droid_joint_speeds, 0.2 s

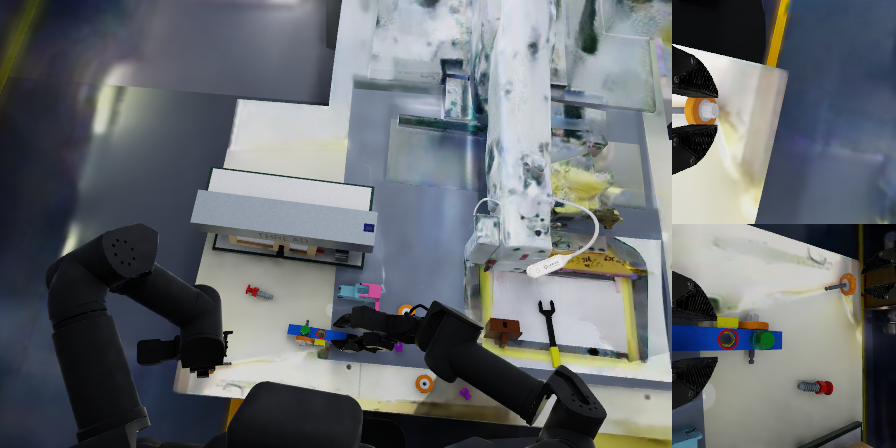R joints -36 -52 74 -108 -23 21 30, 319 -40 77, 3 69 -73, 100 -4 0, 33. L joints -106 27 -157 -123 -85 -40 -22, 222 275 70, -3 19 -98, 98 21 1, 24. Camera 62 -41 1441, 37 2 -93, 9 -100 1

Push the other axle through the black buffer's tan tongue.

[0.00, 0.00, 0.00, 0.00, 0.00, 0.00, 0.00, 0.93, 0.17, -0.02, -0.02, 0.14, -0.07, 0.06, -0.01, 0.69]
